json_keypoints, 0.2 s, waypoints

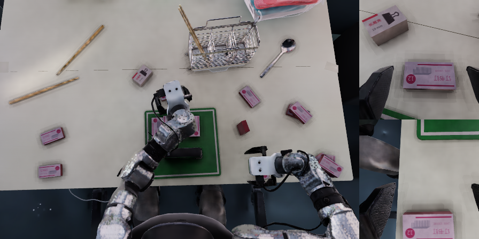R 171 -212 55, -2 57 -82, 100 4 1, 79. L 415 27 53, 77 25 -59, 31 -95 -1, 78. Camera 149 7 863, 21 -1 -98, -1 -100 1
{"right": {"points": [173.3, -280.2, 153.1, 121.4, -213.8, 54.4, 220.4, -209.6, 54.9]}, "left": {"points": [322.8, -3.1, 123.3, 430.1, -19.6, 52.4, 400.1, 73.8, 53.2]}}

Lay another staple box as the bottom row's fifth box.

{"right": {"points": [173.4, -280.0, 153.2, 121.3, -213.6, 54.4, 220.6, -209.4, 54.9]}, "left": {"points": [337.8, 1.8, 128.5, 433.7, -19.7, 43.8, 404.3, 74.9, 44.4]}}
